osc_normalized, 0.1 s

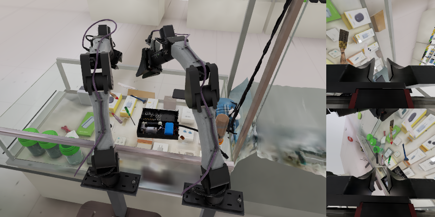R 414 165 205, 9 82 -56, 60 -50 -63, 35. L 574 338 137, 62 19 -77, 78 -26 57, 38. Camera -370 -74 774, 71 13 -69, 18 -98 0

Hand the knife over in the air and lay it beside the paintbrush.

done
